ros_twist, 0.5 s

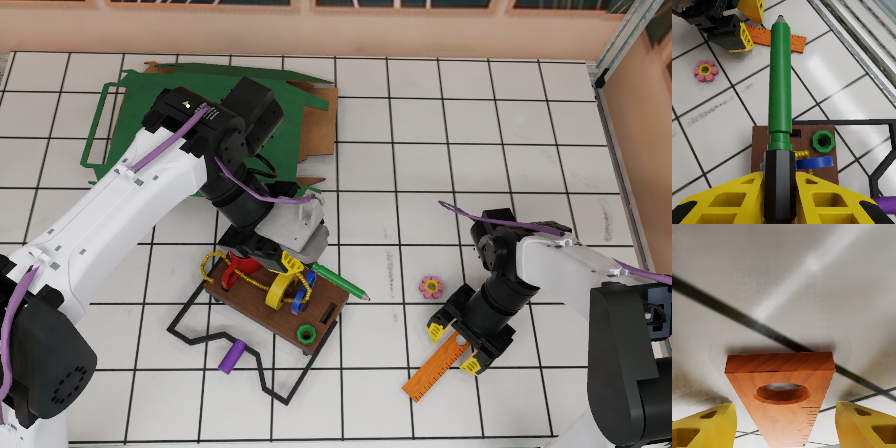R 204 -225 13, -30 31 -90, -74 -68 1, 47. L 280 3 192, -33 -56 -76, -84 54 -4, 14. Camera 1 -4 859, 44 -5 -90, -3 -100 5

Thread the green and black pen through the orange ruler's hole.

right_twist: {linear: {x: 0.000, y: 0.000, z: 0.000}, angular: {x: 0.00, y: 0.00, z: 0.00}}
right_gripper: {position: 0.018}
left_twist: {linear: {x: 0.000, y: 0.000, z: 0.000}, angular: {x: 0.00, y: 0.00, z: 0.00}}
left_gripper: {position: 0.000}
